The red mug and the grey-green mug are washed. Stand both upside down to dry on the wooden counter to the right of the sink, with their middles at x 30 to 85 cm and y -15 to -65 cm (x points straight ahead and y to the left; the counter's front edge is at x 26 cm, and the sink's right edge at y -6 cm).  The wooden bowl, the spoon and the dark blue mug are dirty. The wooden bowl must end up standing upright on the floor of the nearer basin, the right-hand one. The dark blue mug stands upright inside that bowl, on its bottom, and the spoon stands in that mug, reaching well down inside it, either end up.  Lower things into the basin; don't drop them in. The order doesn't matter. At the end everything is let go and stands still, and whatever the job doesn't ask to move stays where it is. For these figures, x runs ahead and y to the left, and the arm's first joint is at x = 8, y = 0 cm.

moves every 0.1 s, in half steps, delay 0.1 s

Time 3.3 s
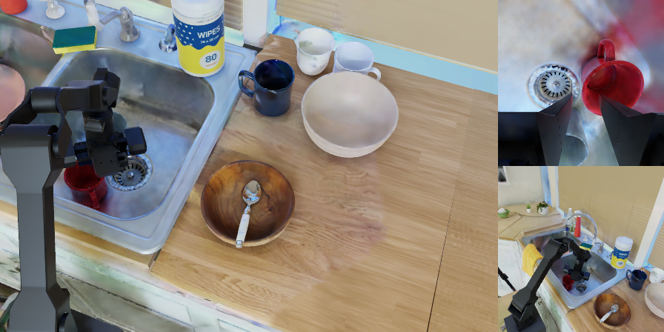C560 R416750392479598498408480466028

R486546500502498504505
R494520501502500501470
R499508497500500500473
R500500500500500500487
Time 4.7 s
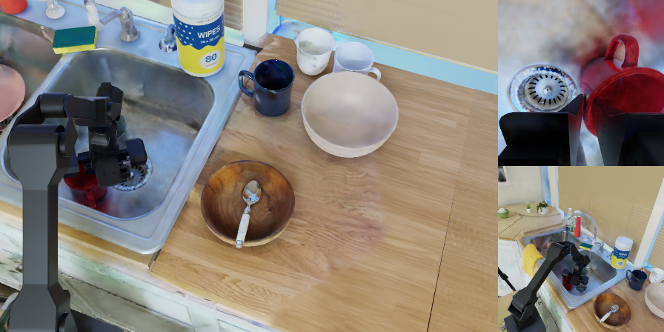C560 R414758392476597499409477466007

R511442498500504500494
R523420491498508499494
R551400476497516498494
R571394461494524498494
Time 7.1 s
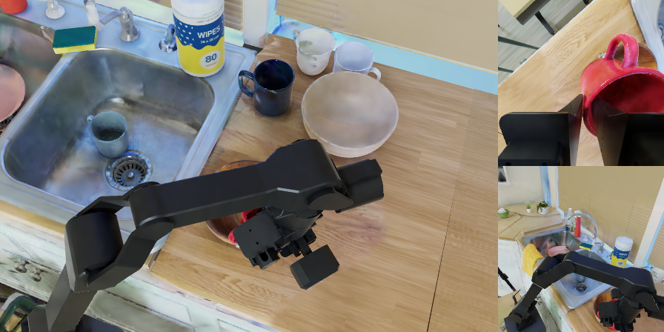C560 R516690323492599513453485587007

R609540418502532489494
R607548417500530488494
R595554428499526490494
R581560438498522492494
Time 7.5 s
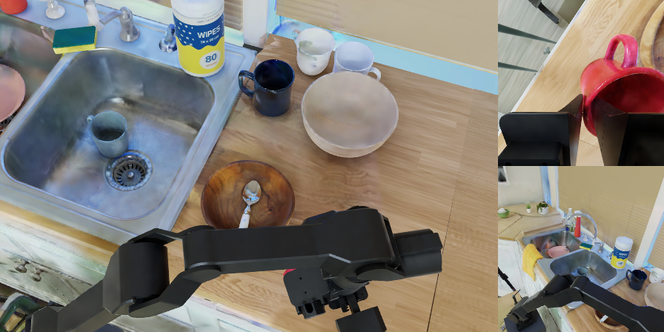C560 R537699307502599514472487595007

R551554462499512494494
R526548481499506497494
R509530497
R502520501
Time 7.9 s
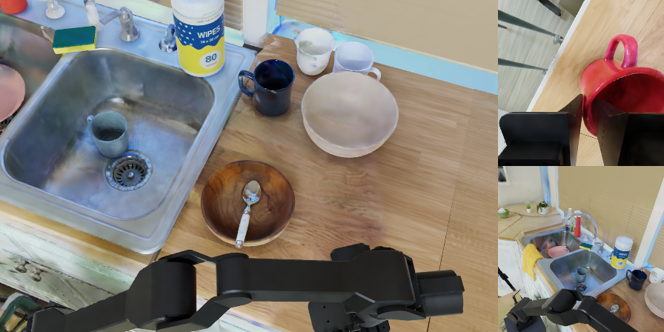C560 R545710300506599513480489597007

R500508500
hold
hold
hold
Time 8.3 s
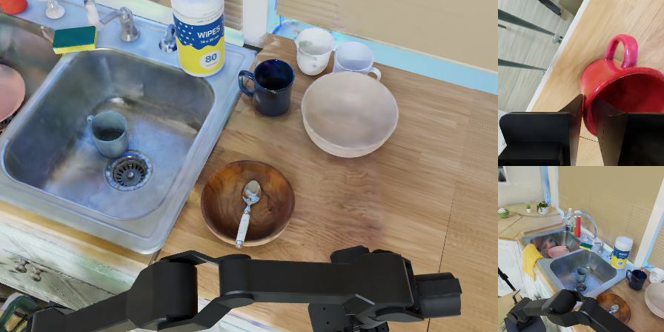C560 R546712300506599513480489597007

hold
R500498500501500498524
R500498500501500498524
R502498501500500500520
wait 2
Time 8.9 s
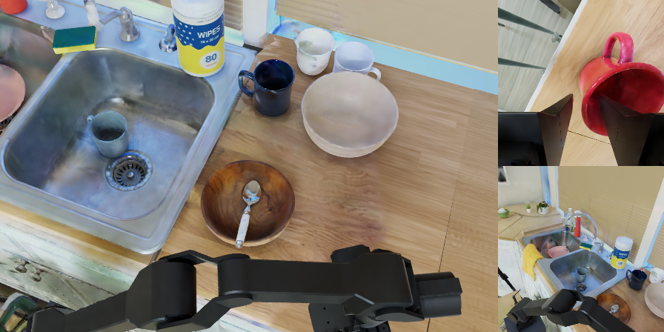C560 R546711300507599514480488597029

hold
hold
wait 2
R498488499
R496478495
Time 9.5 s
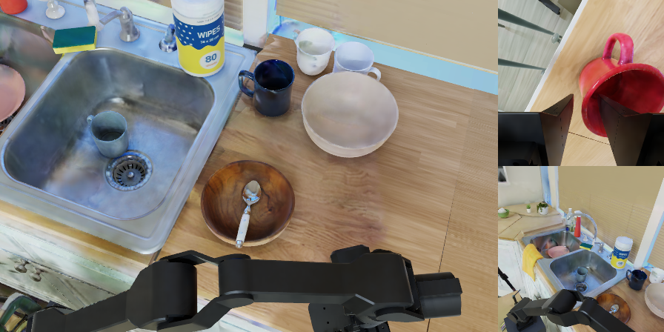C560 R546711300507599514480488597029

R490458493502500494505
R487442494502502487505
R473456504505500467509
R472482506505500470505
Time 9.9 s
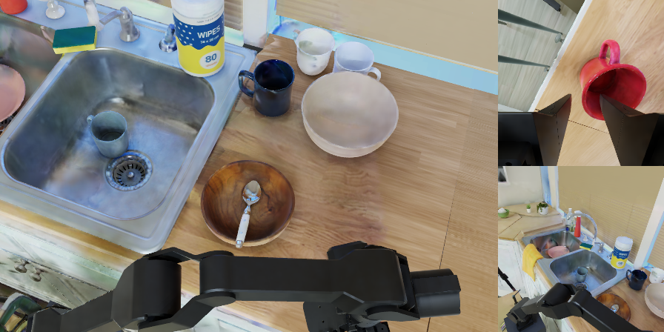C560 R544702299514598514480489597036

R461496513507498457500
R447492518509496439505
R441494521513494422506
R441510514514494423500
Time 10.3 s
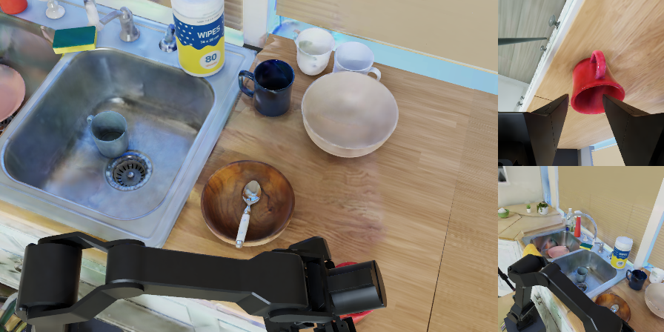C560 R535701302547586520474492596044

R442526505513498425500
R449540498511500440500
R460542495508500451500
R483532496505500467500
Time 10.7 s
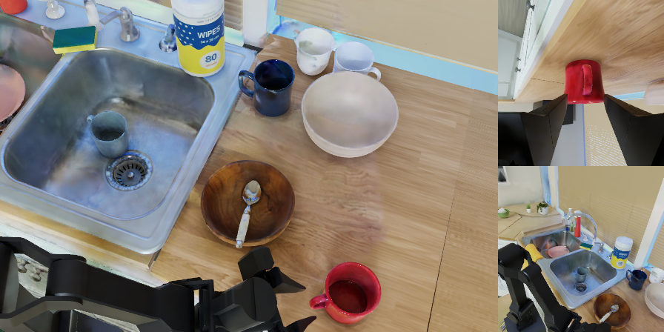C560 R525706303580554527470497595045

R497522498503500481500
R504510501501498491500
R499504502
hold
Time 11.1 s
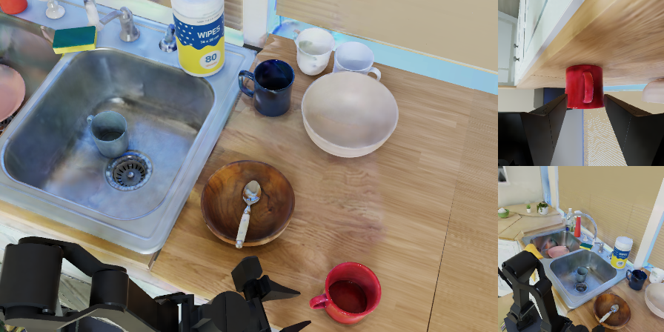C560 R524710302586542528470499595045

hold
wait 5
R507504504500502500487
R514506507500504500487
R531512515500508500493
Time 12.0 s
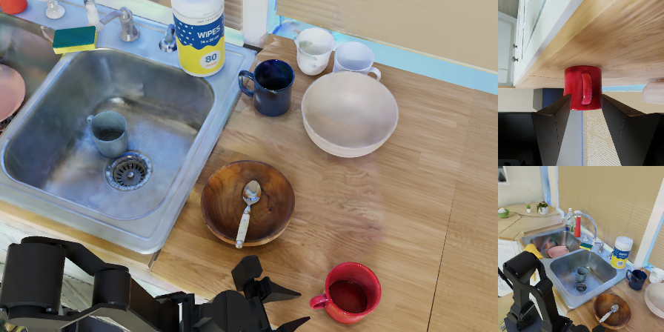C560 R524710303586542528470499595030

R543516519502510501500
R538514515501506498500
R528510509501502498505
R512504503500500500470
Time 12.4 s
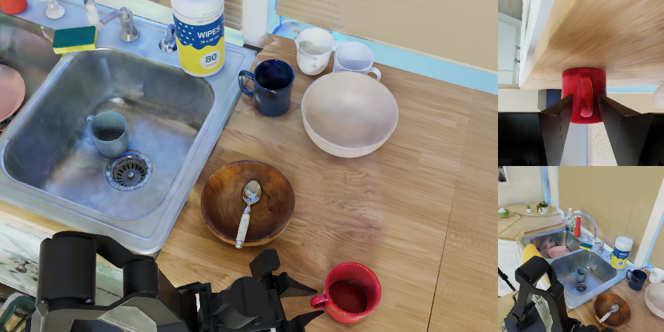C560 R531713306588542523475499597029

R503502502500500500472
R499502502500500500488
R500500500500500500492
R500500500500500500492
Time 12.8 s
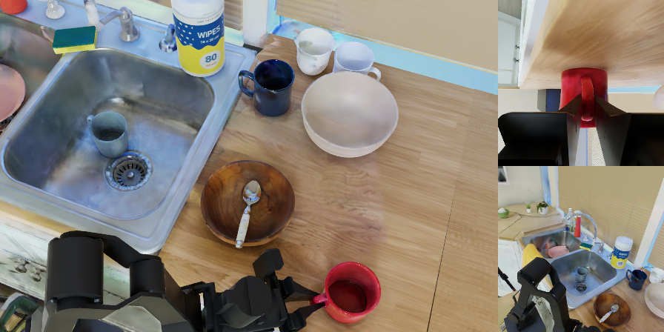C560 R532714306588542523475499597009

R500500500500500500492
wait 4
R502484501
R502472501
R509452504488494492492
R516434505475490486492
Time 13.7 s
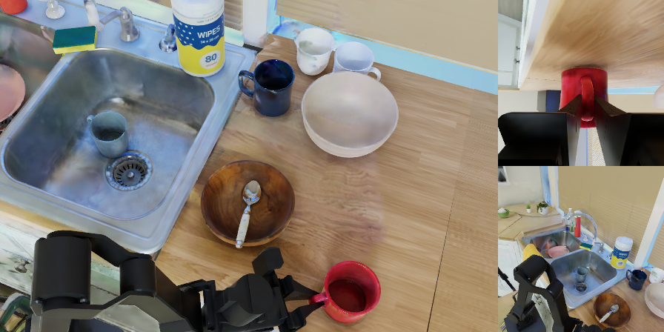C560 R532711306587543523474500597009

R537442517450478477492
R556458527433470471492
R566472531422466466492
R567478532422468466492
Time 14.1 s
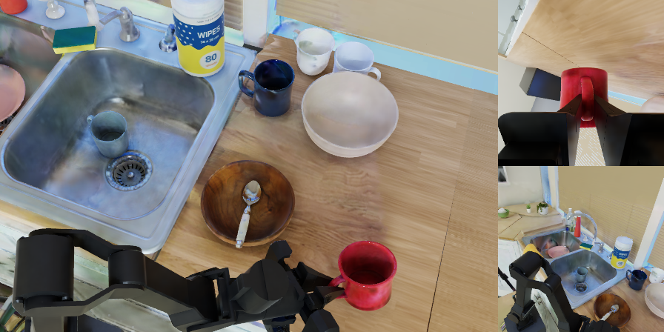C560 R540702310589538525461538584009

R561484531418470465492
R561484528416472464492
R556486525414474463492
R553484525414474460492
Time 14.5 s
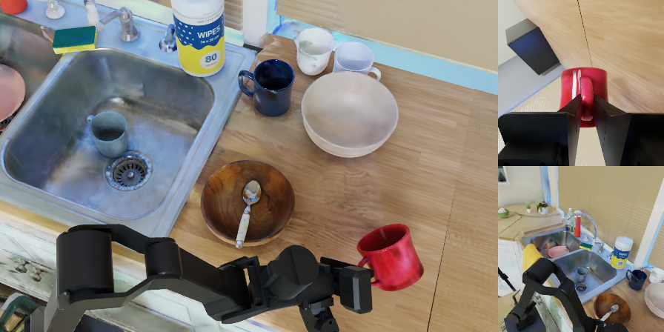C560 R552701316591532526459583537009

R550484526414476460492
R550482526412478459492
R548480525411482456492
R550482526411484456492
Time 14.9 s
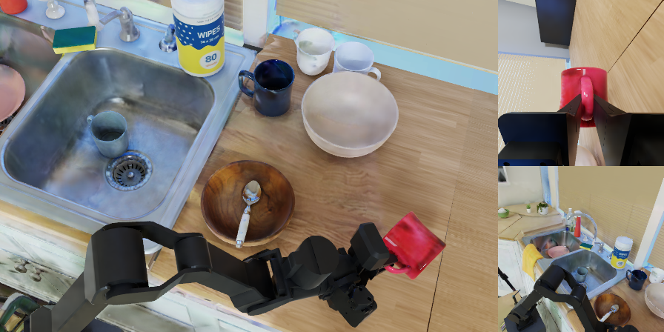C560 R562700320593524527483595475009

R553486528413486457492
R557484530416488457492
R560490529416492457492
R562490533417494455492
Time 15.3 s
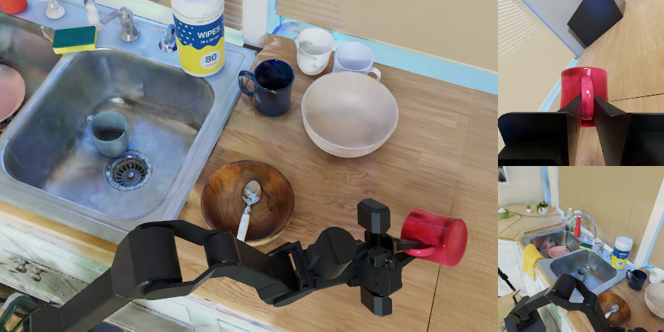C560 R573699326595514528513565425009

R552500530422496458492
R544506528425498461492
R511518512445500474492
R484526499465502487492
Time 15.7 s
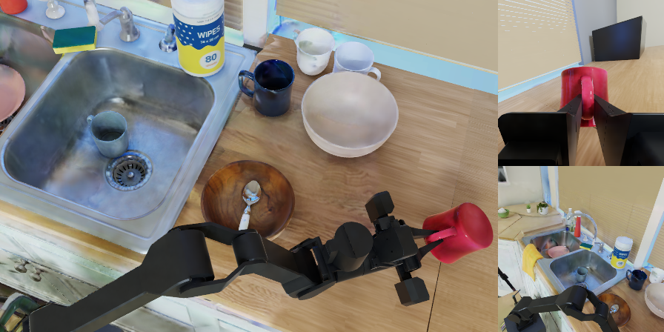C560 R582702331596504529529512405009

R467536493486500500492
R464540489492500505492
R467544493498500506492
R469554492498500511492
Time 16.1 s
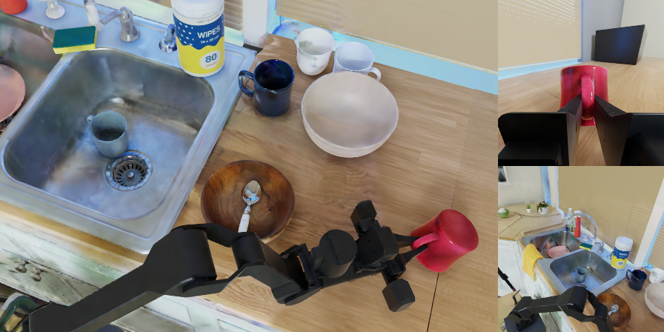C560 R576708330596506529529501404008

R480548494496500509493
R486544496497500508493
R493526500
R496518499
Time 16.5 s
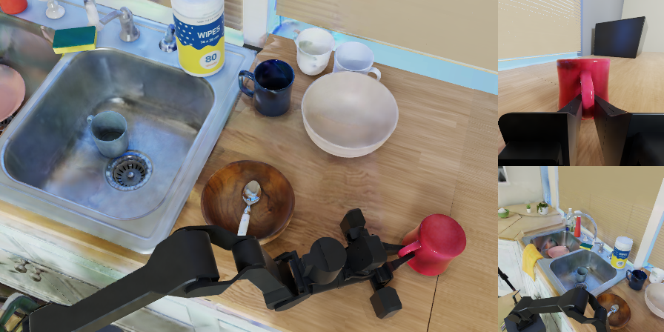C560 R573714329595509528528501404008

R497512498
R497512498
R497510501
R497512501
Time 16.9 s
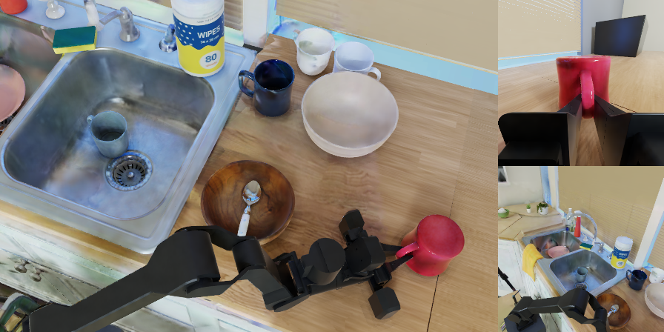C560 R573715329595509528529501404008

R497508501
R498506499
R498506499
hold
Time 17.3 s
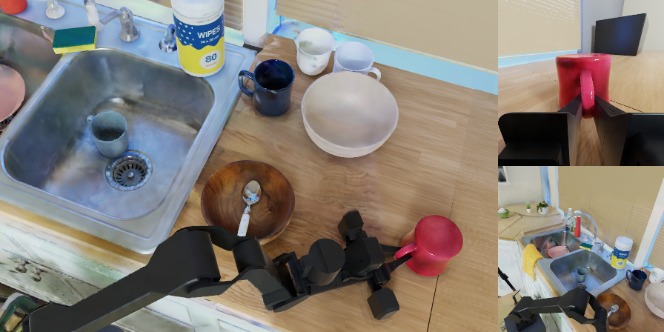C560 R572716329595510528529501404008

hold
hold
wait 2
R499500502500500500525
R500498500500500500525
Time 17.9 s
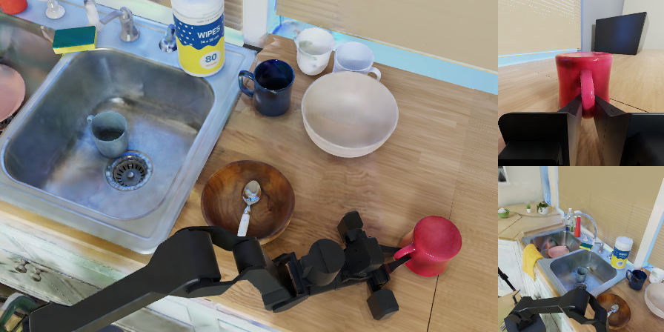C560 R572716328595511528528501404009

R500500500500500500522
R502492501
R502492501
R502494501
